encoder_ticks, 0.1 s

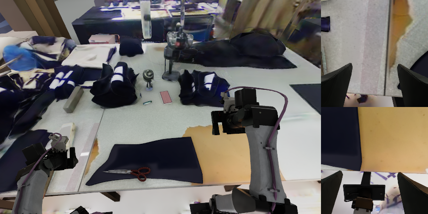R joints -11 84 111 -88 -5 -9, 270 -353 318, 50 -1 -87, -2 -100 0, 87. L joints 33 68 50 -36 19 27, 265 431 130, 64 2 -76, 0 -100 -2, 71. Camera -48 -41 853, 68 -5 -73, -8 -100 -1
1923,3005,3313,1051,1992,1948,87,2420,2823,2614,1641,2268,2352,71

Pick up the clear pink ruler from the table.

1923,3005,3313,1051,1992,1948,87,2502,2855,2483,1801,2388,2453,68
